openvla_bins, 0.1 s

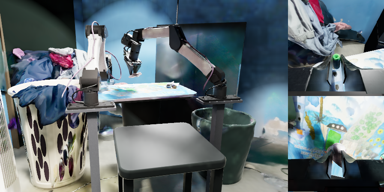R -73 -140 1355, -24 81 54, 87 -7 49, 22. L -240 -142 1438, -3 -27 96, 100 0 3, 20. Camera 286, 0 -97 -24

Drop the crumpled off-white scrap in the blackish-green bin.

129 129 128 128 128 127 50 128 128 128 128 128 128 0
